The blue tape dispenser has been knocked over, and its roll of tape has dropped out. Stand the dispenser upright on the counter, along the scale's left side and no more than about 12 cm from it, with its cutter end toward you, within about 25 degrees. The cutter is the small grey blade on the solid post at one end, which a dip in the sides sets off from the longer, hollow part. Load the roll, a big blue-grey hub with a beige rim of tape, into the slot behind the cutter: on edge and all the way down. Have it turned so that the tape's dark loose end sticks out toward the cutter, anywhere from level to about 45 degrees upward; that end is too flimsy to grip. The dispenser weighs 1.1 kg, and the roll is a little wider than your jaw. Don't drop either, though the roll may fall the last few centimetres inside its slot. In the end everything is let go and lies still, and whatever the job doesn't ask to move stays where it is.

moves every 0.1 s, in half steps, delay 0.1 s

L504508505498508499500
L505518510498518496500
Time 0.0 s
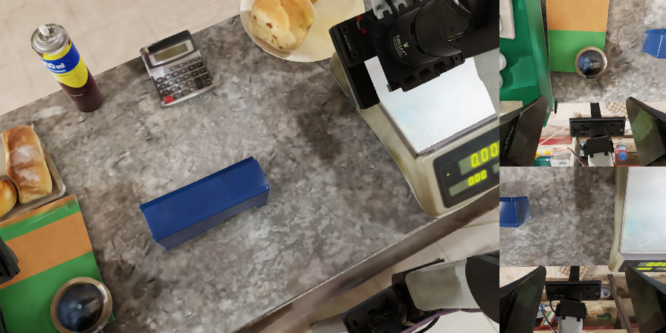C567 R542628336481590540590499544087 L421627274479588542590501544087

L516540524495540492500
L524558538494562487500
L534570549496580483500
L541570556500590481500
L551566555510596480500
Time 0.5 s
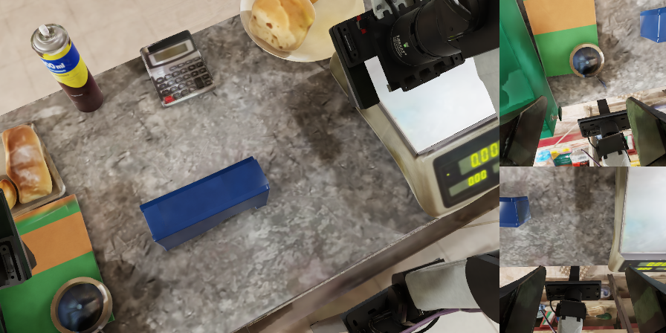C567 R542628336481590540590499544087 L423636277495591540598496521087

L556560553516598477500
L562562552522596476500
L565562554528596473500
L573558549535594470500
L577550547542590470500
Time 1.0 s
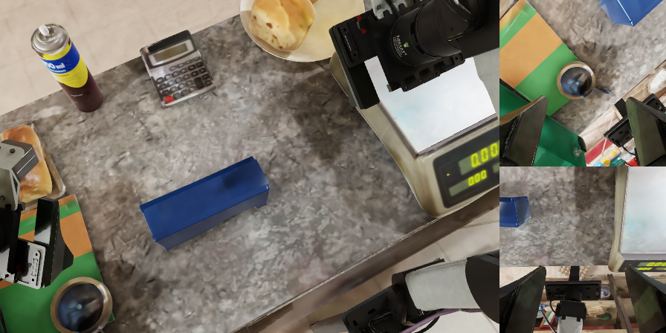C567 R542628336481590540590499544087 L431650285530587539593483467087

L581546547550586468500
L584546547557582465500
L585560549563574461500
L583570553569568460500
L573576549564554464500
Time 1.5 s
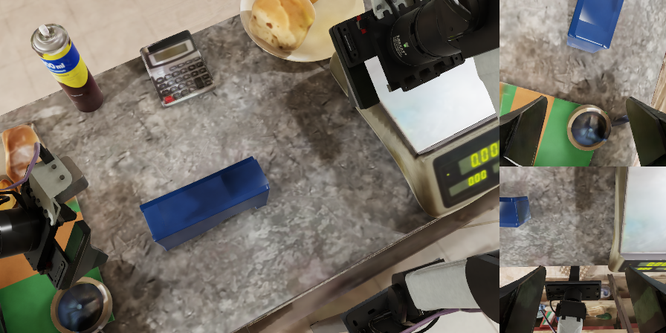C567 R542628336481590540590499544087 L442663293563569537563483424087

L560576548559542468500
L542554535544526478500
L528534524531514484500
L521508515522506488500
L520496510512504488500
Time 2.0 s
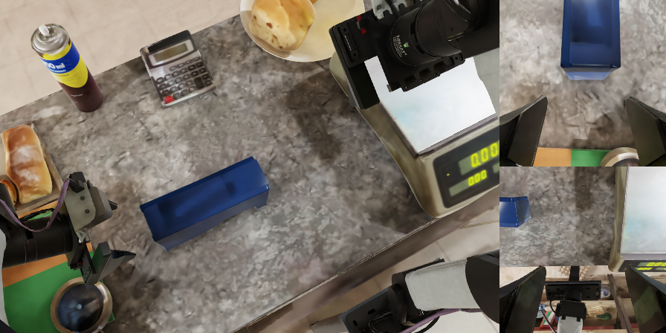C567 R542628336481590540590499544087 L449678298577552537544498410087

L520494503506502487500
L522492499501502487500
L521492496501502487500
L521492496499500486500
L520494494498500487500
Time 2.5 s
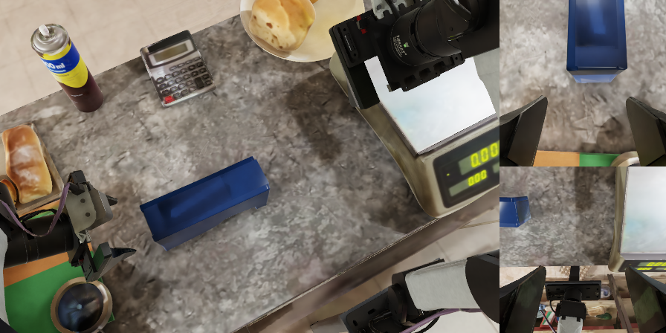C567 R542628336481590540590499544087 L449678300578550539543503410087

L517498492496500488500
L512498491495500492500
L507498493494500494500
L504498493
L503500495
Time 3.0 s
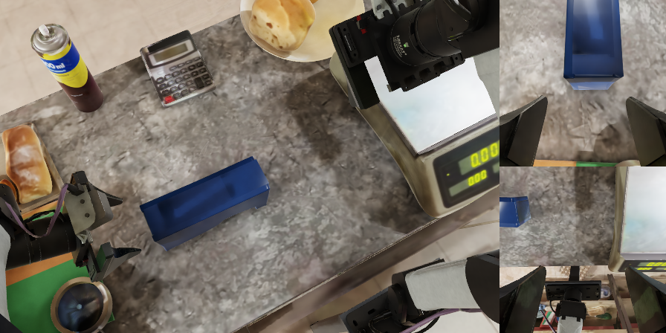C567 R542628336481590540590499544087 L451678300580546538543501410087

hold
hold
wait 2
L505506503
L513512506501500498500
L532526513503500495500
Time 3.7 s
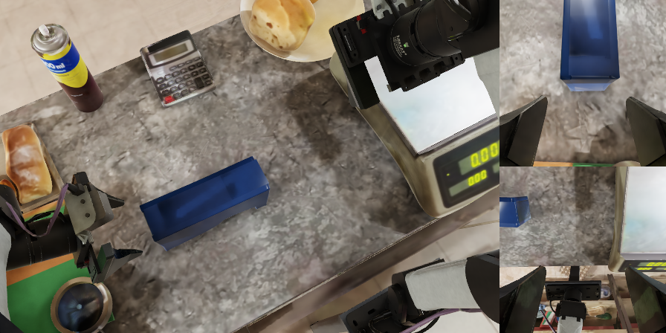C567 R542628336481590540590499544087 L452678299581545537542499409087

L544538524507498493500
L551544536511498490500
L552542546515496491500
L549534546514494492500
L545530546510494495500
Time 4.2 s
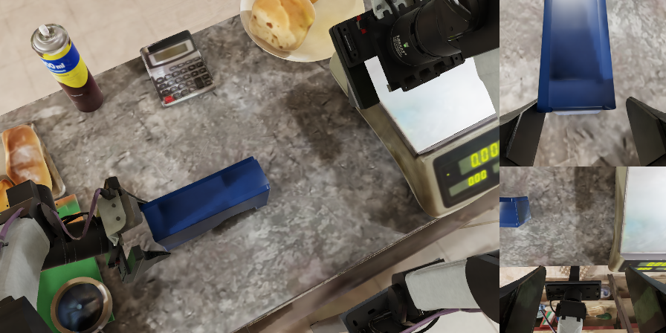C567 R542628336481590540590499544087 L463686300585540535540497408087

L538518545509494496500
L536510545508494498500
L519500538509494501481
L506492532509494501481
L499488521507494500460
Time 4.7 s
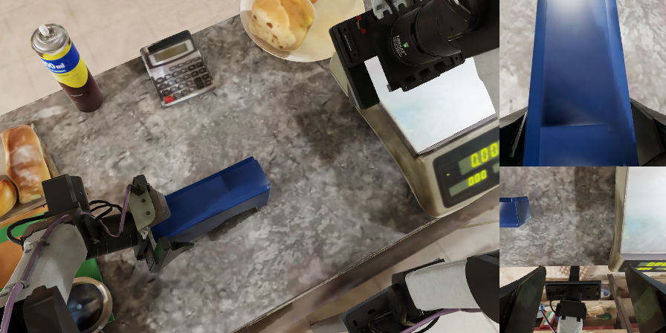C567 R542628336481590540590499544087 L471692305585538537541498409075

L503486511506496499460
L504486509506498499460
L504486509506498499460
L502486508506498499460
L502488508
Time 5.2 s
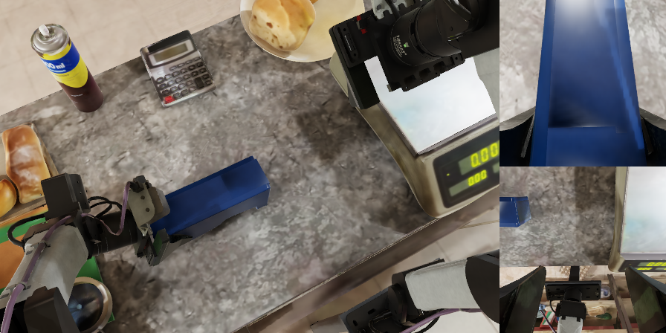C567 R542628336481590540590499544087 L471692306584537539543498410068

L502488508
L503488507
L503488507
L503488507
L505480508501502506490
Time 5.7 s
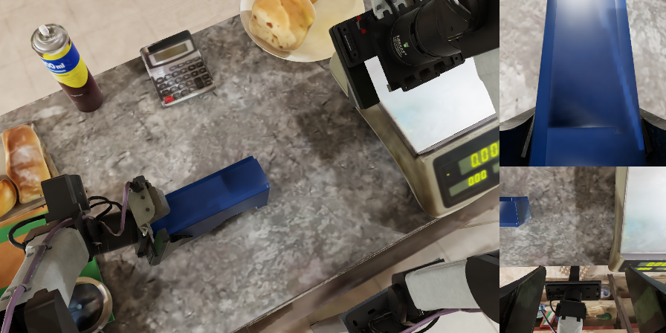C567 R542628336481590540590499544087 L471692306584537540544497410067

L509470508499502513490
L516454512494502525490
L519440514487502532490
L526426518481500538490
L530416521478500543490
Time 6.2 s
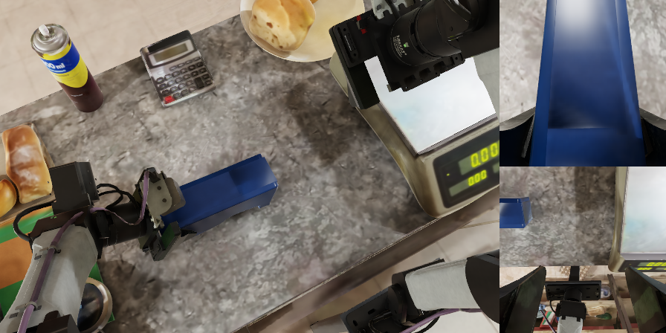C567 R542628336481590540590499544087 L473687307578550537542500409067

L532408520478498547490
L532402520477498549490
L533398518477496549490
L532396517478496547490
L520398524474484538490
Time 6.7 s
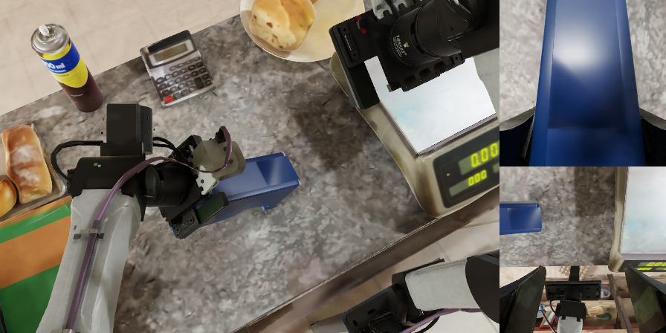C567 R542628336481590540590499544087 L483674309556580522539498408067

L510404530476472532490
R495506497499494502500 L492422521467444520490
R491512492498486503500 L477442503459422510490
R480524483496470510500 L471458489453406500490
R466530475500454516500 L476460493458398493490
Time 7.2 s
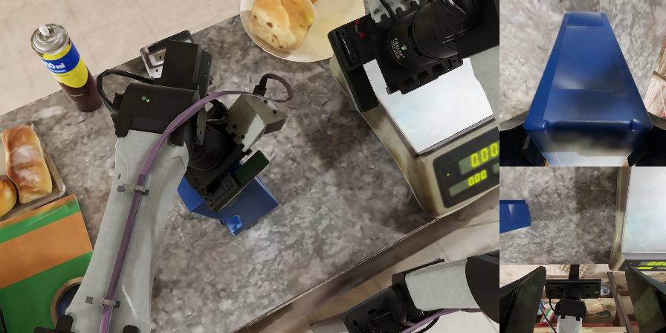C567 R542630335480591537589500547087 L489662311538592511559485421067

R456532468501440524500 L479460499462392489490
R451528465507434530500 L476462504466388491490
R447526468511430535500 L476466509466386491490
R444528468514430539500 L478468510464386490490
R442526469517430541500 L480468509462386489490
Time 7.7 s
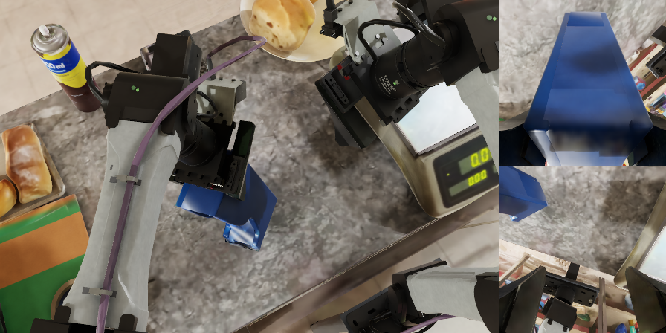C567 R536641328460589521568513572087 L489659309535593509592468475067

R442526469519430545500 L480470509463386487490
R440524468524432550500 L481474507461386488490
R440524468526436553500 L482478506459386487490
R438522467529438555500 L483482501457386486490
R437520469533440558500 L484482500457386486490
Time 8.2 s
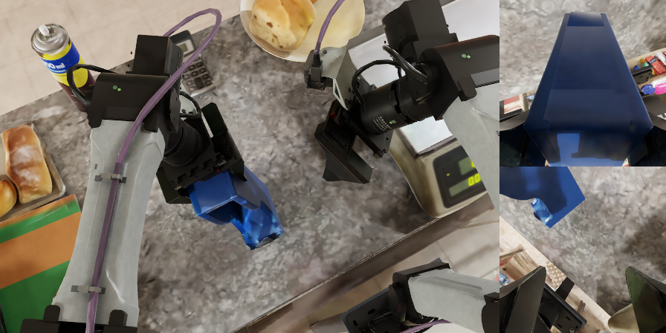C567 R528653321436577505533522592087 L489659309533594508584467544067

R436518470537444562500 L485478502459388487490
R439518470537448565500 L485468505462388489490
R438514474536458564500 L486462508467390489490
R440510480534464563500 L485460505469392490490
R442506491529476555500 L485460502473404490490
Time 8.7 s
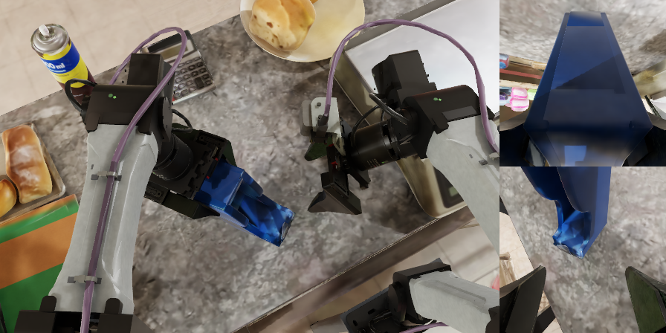C567 R520664313417555491499515599087 L489664309531595500537488592067

R444504496523484551500 L485462498475416492490
R452494501517490541500 L485462498482436491490
R458484503512492533500 L486460496488452493490
R469472505510494525500 L486460496495470492490
R478470501506496520500 L485460493499482494490
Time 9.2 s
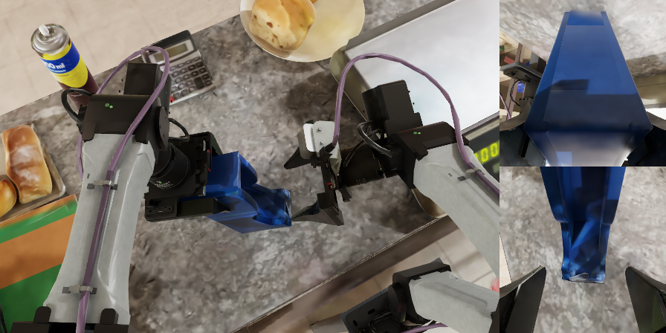C567 R513671313408539490492505600087 L490664311532595499496503600067

R485472493502496515500 L485462491503490495490
R487474490501494514500 L485462491503492495490
R489476487500494512500 L485462491505494496490
R489478487498494511500 L485462491505496496490
R491482488499494509500 L485462491505498496490
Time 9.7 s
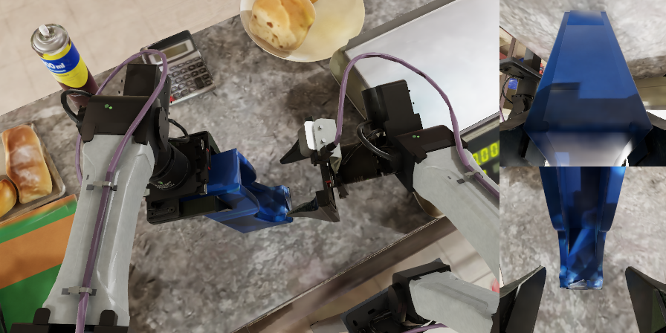C567 R512669314407535491491502600087 L489664311532595499491504599067

R494488491499496506500 L489464491505498496490
R498492496 L498472496505500496490
R499496497 L506482501505504496490
L509490505505504496490
L508494510505504496490
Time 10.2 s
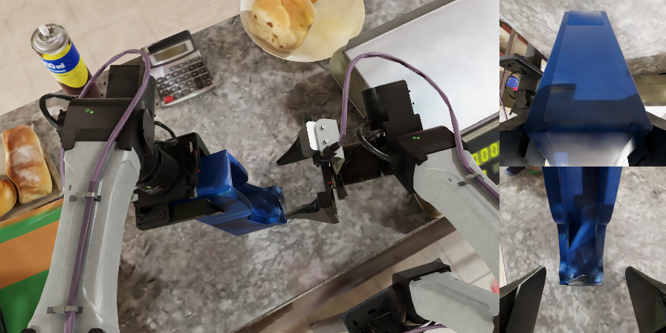C567 R511667312406532489489502599087 L486660308532595499488505599067

L509494512505504496490
L507494511505504496490
L506496509504502498490
L504504505
L502508504
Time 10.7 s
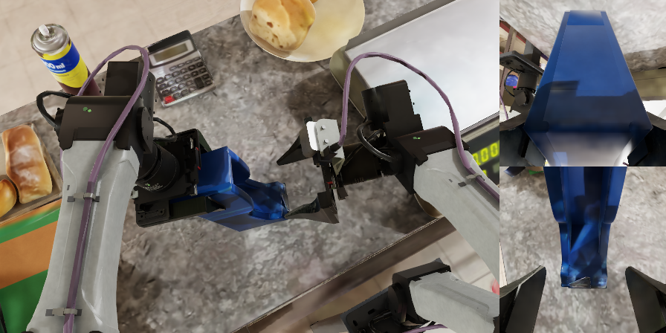C567 R511667312406532489489502599087 L487658309534594501489502599067

L501508503
L500508504
L500508504
L500508504
L501508503
L500508504
L498508503
L498508503
R497498501502500497500 L499510502
R493496500501500494500 L501512503
R483490501503502488500 L500518500
R476484504504504482500 L498526499
R470488507503504480500 L498532496
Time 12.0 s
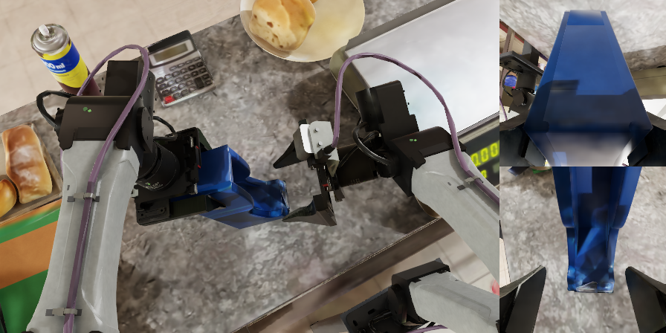C567 R509667310407534486487503599087 L487659310534594503489501599067

R468494513503508483500 L499534494
R466508517505510489500 L500528496
R464516520504510493500 L499522497
R461518521507510497500 L499514497
R462526519504510498500 L499510497
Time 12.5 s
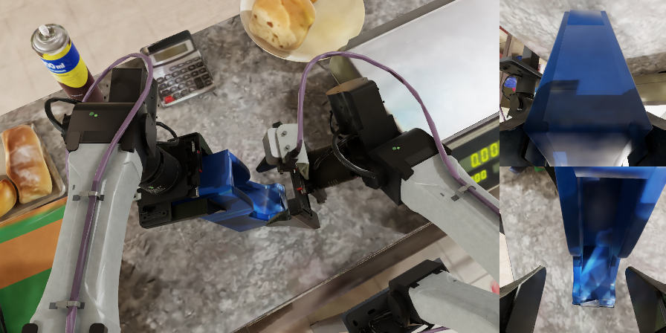C567 R502665308410542485485503599087 L487662310534594502489502599067

R462534516501510498500 L499510494
R461536518501510498500 L500510493
R456532515503506499500 L500508493
R452524513505504503500 L500508493
R455520508506500506500 L502508492
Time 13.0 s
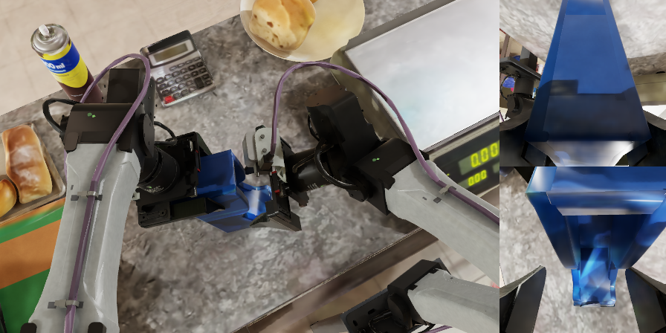C567 R496670309411545489490504599087 L486663311534594503488502599067

R463518503503500507500 L505508491
R481516505501502503485 L502508492
R490514508501504503485 L501508494
R492514505499502502490 L499508494
R493512496 L498508496
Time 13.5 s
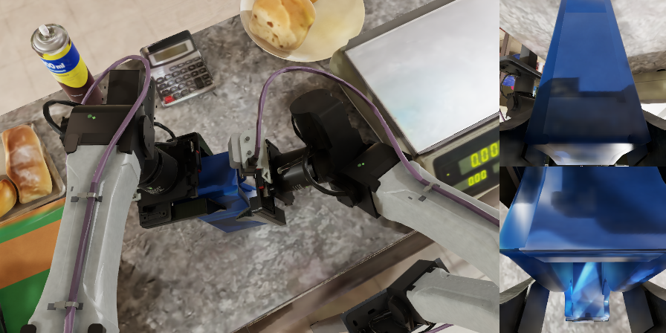C567 R492671310411544491490501600073 L487663310535594503488501599067

R493512496 L496508495
R495512497 L493508496
R496512495499498502482 L493508496
R499510497499498502482 L493508496
R500508493496498500488 L493508496
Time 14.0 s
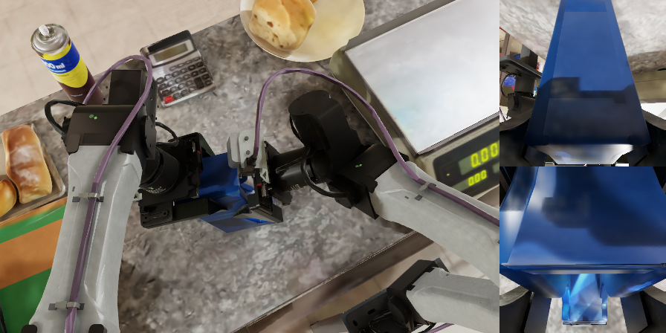C567 R491671311410543492491500600066 L488663310535594503489501599067

R501508491496498500489 L493508496
R501508491496498500489 L495508497
R501508491 L495508497
R501506491 L495508497
R501508491 L495506497
R501508491 L495506497
R501508491 L495506497
R501508491 L495506497
R501506491 L495506497
R501506491 L495506497498500503514
R501508491 L495506497496500502508
R501508491 L495506497496500502507
R501508491 L497506498
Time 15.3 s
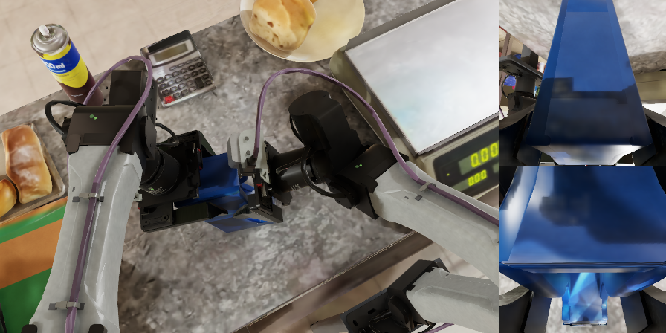C567 R491671311410543492491500600066 L488663310535594502489502599076

R502508492 L496504502
R502506492 L496504502
R502506492 L498504503
R501506494 L498502503502500501512
R501506494 L498502503500500500512
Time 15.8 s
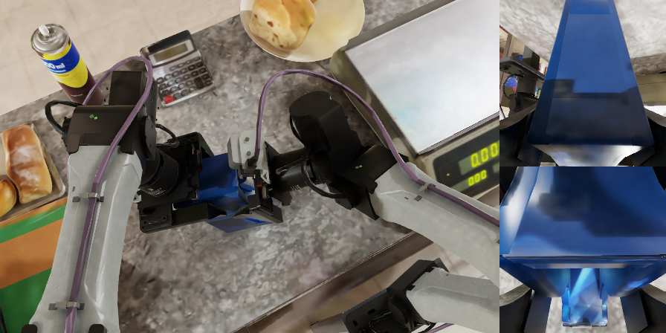C567 R491671311410542491490499600066 L487663309534594502489502599077

R501506494 L500502504501500498508
R503506495
R503506495
R503506495
R503506495 L492500502501500503500
R503506495 L483500501500500507500
R502504497 L459496498500500516500
R502504497 L438492495499502525500
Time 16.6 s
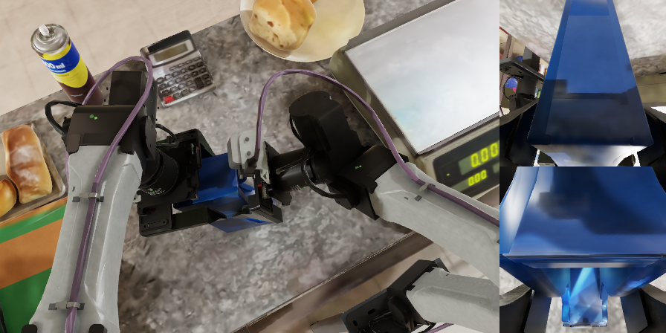C567 R491671311410542491490499600066 L487663309533594501489502599086

R502500497498498496490 L409490491496502537500
R502496497497498493490 L388492488495502546500
R504484498498500487490 L376502476493504557500
R506472499500500481490 L371512466492506563500
R512464503501506472490 L384520445495512565500
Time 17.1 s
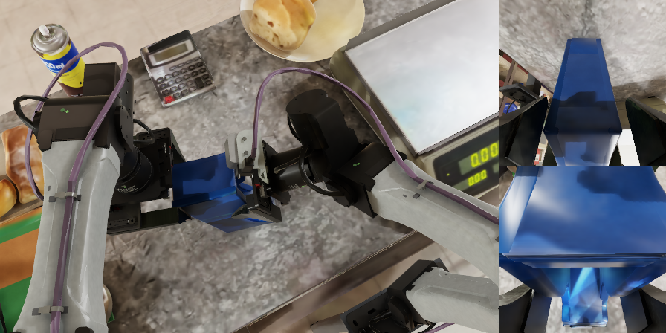C567 R490671311411544490489500599066 L471663309511599500488501599086

R523456509499512467490 L397522427498518564500
R534454525502524462490 L408520416505524564500
R540452541507532458490 L413506428517528564500
R549456558509546454490 L417506437521530565500
R554460573513554452490 L417510444521528565500
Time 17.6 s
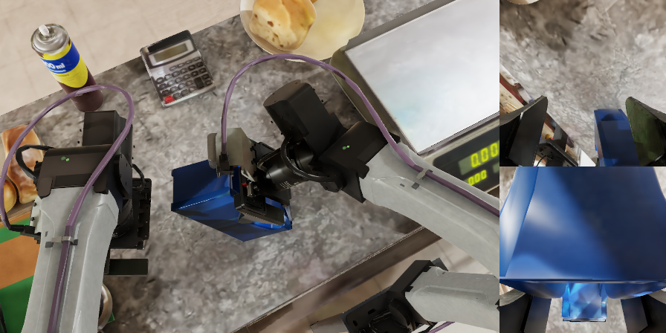C567 R494671309425565490495510599066 L456672290477597493497506600086

R560466586515562453490 L422512447519528565500
R564470595515568453490 L423512450519526565500
R569476601515572453490 L423510453519524565500
R577480604515574453490 L423508453519522565500
R587486607511576451490 L436514475518516555500
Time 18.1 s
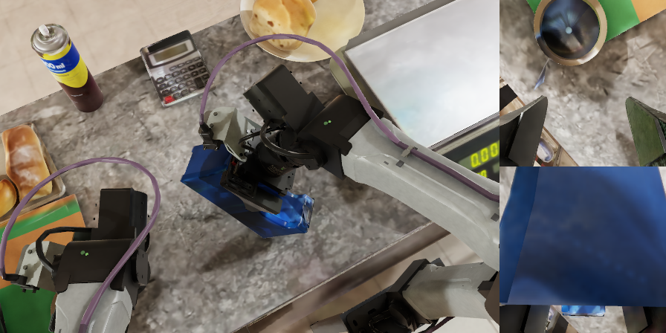C567 R500672315446584502527515595066 L445680272447585501511506599086

R598490607510576450490 L449520492518512544500
R612496608505578447490 L465514516516508531500
R622500603501578444490 L475508525517506522500
R631506597497576444490 L481492531516504517500
R639510590493574442490 L484488526513504513500
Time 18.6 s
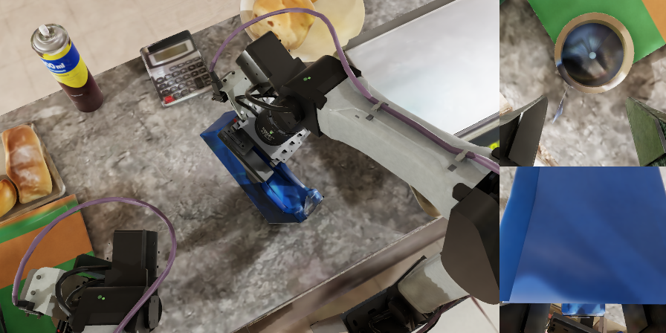C567 R505675328465593508566519573066 L439687266434575506516506599086

R648514584491572443490 L486486519512504512500
R657518577487570441490 L488488516509504512500
R657520566488558443490 L487488513507502511500
R652522554490546444490 L488488512507502511500
R635520536495528450490 L489490510506502509500
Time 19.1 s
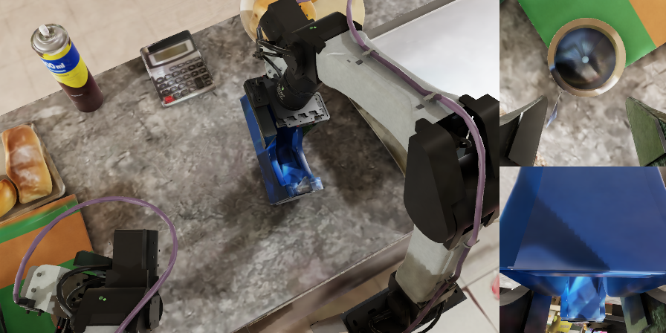C567 R514681341477597504593520532067 L438687268432573508517504599086

R620518522499512452490 L494492506506502506500
R604508510503498457490 L497492505
R586496506505494465490 L498492503
R571482506507492474490 L499496502
R571482506507492474490
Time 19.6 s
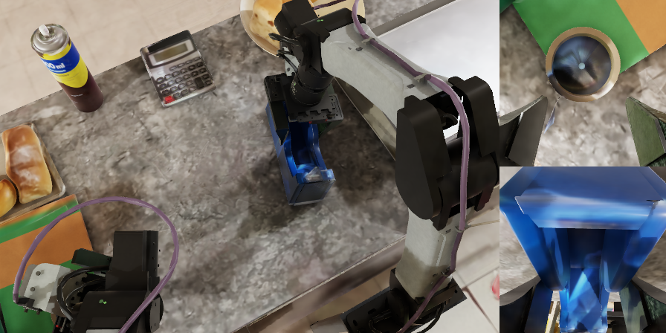C567 R522688344488599501597511520066 L437686269430570511518502598086

R571482506507492474490
R571482506507492474490
R571482506507492474490
R571482506507492474490
R570482505507492474490
R567484506507494474490
R560484506506496475490
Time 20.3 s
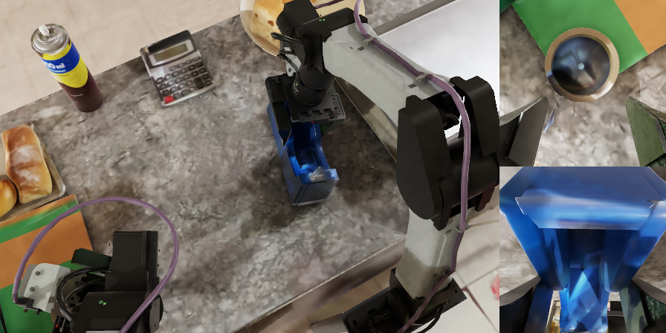C567 R524688344490599500597510522066 L437686269430570511518502598086

R542482507507498481490
R516482508509500489490
R491482511509500501490
R472482511508502510490
R469482512507502511490
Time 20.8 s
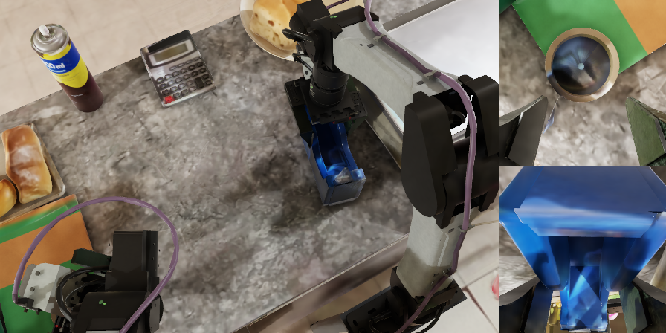C567 R535688344505600500597495524066 L437686269430570511518502598086

R472484511507502511490
R474484512508502510490
R477484511508500510490
R482488515506500509490
R487494513506500506490
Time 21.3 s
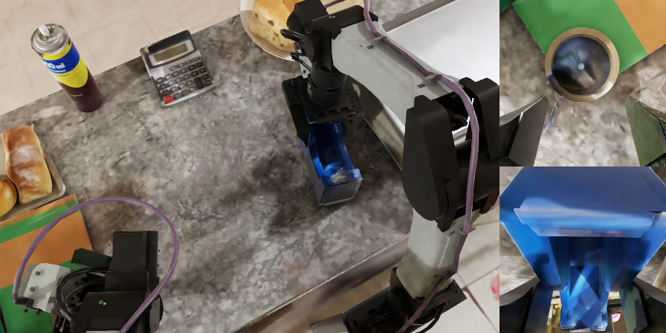C567 R533686344503600501597497524066 L437686269430570511518502598086

R493498512
R496504507
R499504506
R499504506
R497504505
R498504503
R499502502
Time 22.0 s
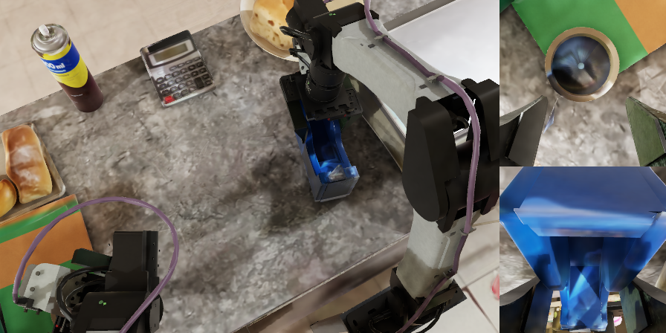C567 R532685345501600503597499523066 L437686269430570511518502598086

R500502500
hold
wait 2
R501504498 L499508497
R500508500496500500490 L498518496500504500500
R500514500494500499490 L493536493500506500500
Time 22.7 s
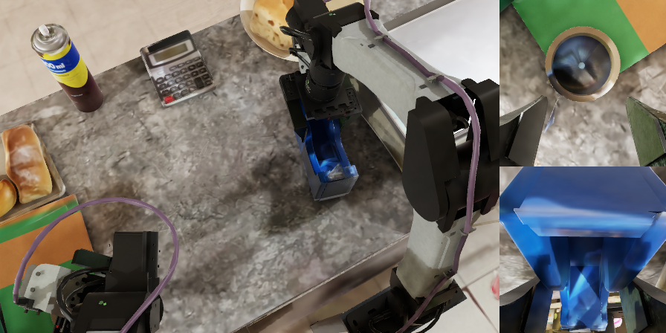C567 R531685346501600504597499523066 L437687268430570511518502598086

R502522501489500498490 L489548498500510500500
R501528503486500496490 L485550505503508499500
R501536503484500495490 L483546516504504500500
R504536500483500494490 L480532525506502501500
R507532493483500494490 L475522525
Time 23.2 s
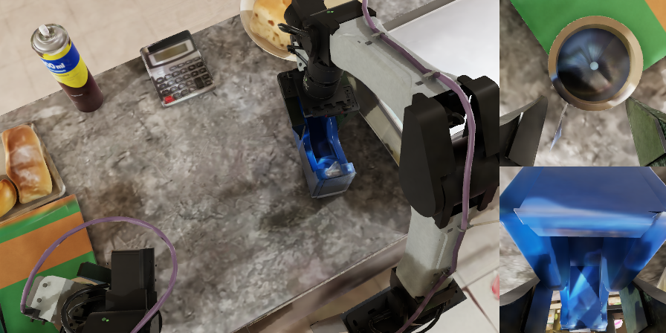C567 R530686347500600503597499523066 L435696266431571512522504598086

R508526491484500495508 L472512523
R508522491486500496500 L470506519
R509522489486500496515 L474506515
R509522489487500494515 L479508511
R509528485487500494516 L486508508498504499494
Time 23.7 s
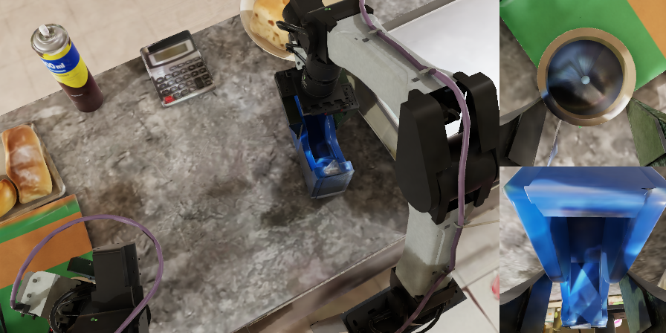C567 R530686348499600503597500524075 L431697268430570514521501598086

R511536481485500493506 L489508507498502499494
R511508486490500494500 L492508505498502499460
R508476491495500497500 L495508504498502499460
R506436494 L496508502498500499460
R504410505507500500500 L496508502
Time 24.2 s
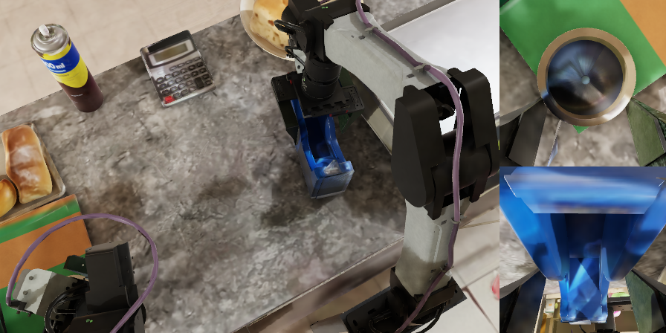C567 R531686346502600496597499524086 L429697269430570515522501597086

R510390506514500504500 L496508502
R520378503517500503500 L499508502
R538368507523502505500 L500508500
R553360514529506506500 L503508499
R581378521532512505500 L503500499
